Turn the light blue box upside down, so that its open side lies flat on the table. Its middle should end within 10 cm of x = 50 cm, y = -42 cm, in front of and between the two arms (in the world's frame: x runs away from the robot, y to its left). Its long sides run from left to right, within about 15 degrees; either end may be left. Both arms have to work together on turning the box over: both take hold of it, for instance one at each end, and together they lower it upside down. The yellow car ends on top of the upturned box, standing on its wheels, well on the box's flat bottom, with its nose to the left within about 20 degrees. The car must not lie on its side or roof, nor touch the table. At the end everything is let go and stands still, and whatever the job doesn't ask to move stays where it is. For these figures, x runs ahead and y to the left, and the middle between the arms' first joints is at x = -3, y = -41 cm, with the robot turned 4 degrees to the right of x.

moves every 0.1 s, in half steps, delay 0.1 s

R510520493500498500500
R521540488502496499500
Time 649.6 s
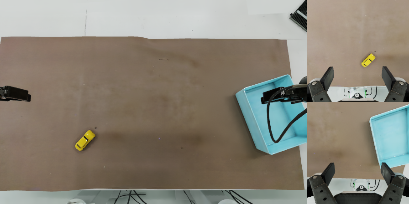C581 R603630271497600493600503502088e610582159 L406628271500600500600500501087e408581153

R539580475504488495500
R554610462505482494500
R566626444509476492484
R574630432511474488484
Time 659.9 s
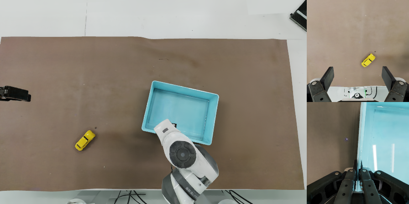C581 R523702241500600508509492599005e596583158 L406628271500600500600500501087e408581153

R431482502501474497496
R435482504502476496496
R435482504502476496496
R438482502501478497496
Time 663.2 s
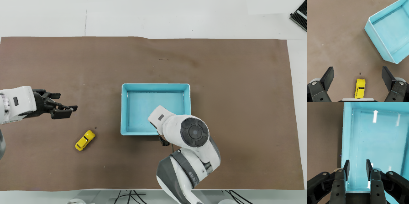C581 R523689255470595501493496600036e599583159 L436660272545587521574477437087e406579141

R633482530500504553506 L566566486536554468500
R620478529500504553506 L565568492534554469500
R613472529500504556508 L565576499534554469500
R607468528500502556500 L564582504536552471500
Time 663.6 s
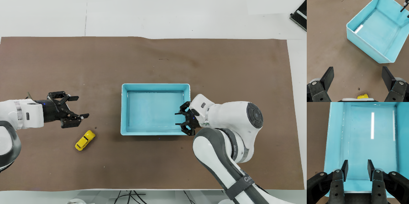C581 R542690262446584500496498600043e604582159 L446670270565574520549480415087e406580146

R604470535499502559500 L565592506533554470500
R603476543498502560500 L566596503533554470500
R588512546498502560500 L565608506533556467500
R574540554499502559500 L565616513533556467500
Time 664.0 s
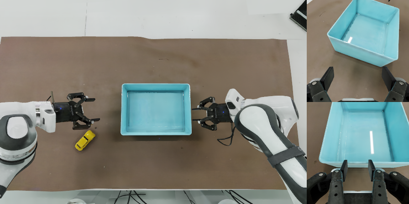C581 R560692267426567498499501600044e610585168 L456686267579560510520490403087e409583161

R538568544503500549500 L558622521528544473500
R509580535504500541500 L550628526521534478500
R488558525505500528500 L535602527514520485500
R481528518508500519500 L526574523509512492500
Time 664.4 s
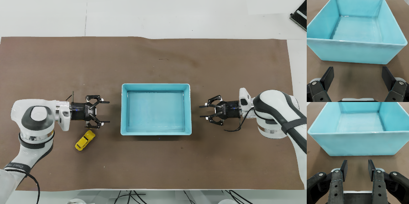C581 R565707270416554496498504600044e615591180 L462703268585553502504497400087e412589175

R483488517509502513500 L518534522507506493500
R486460515511502509500 L513502518505502494500
R486448512511504509500 L507488514505500494500
R490448510510504508500 L505484511504500492500
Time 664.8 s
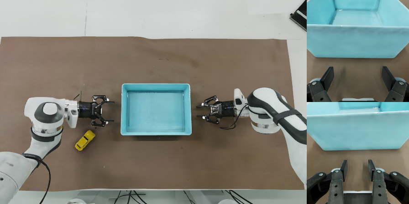C581 R564712271415553495497505600044e616595186 L463709269585553500501498400087e414593182

R489450505510504508500 L504486509504500492500
R491452504510504508500 L506488508504500492500
R494456502509502506500 L503490508504500495500
R498466497507500503500 L502496506
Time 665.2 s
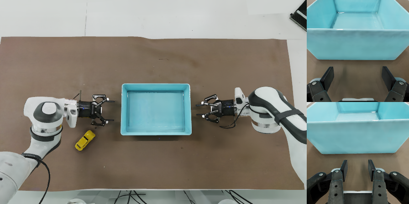C581 R563707273413550498498501600044e616594185 L463707270586550501501500400087e414593182

R502480492
R502494489
R502504489
R503508493
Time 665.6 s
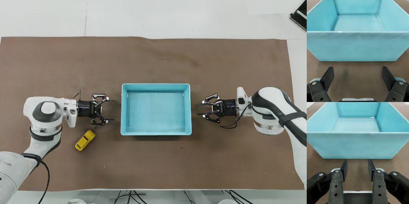C581 R562705272413550498498500600044e616593183 L464707270587550501501500400087e414593182

R503508501
R503504505
R502502506
R502502506
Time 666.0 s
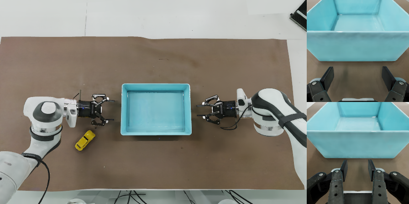C581 R563706271413550498498500600044e616592183 L464707270587550501501500400087e414593182

R502502506
R499502506
R499502506
R499502506
R499502506
R499502506
R499502506
R499504503
R499504503
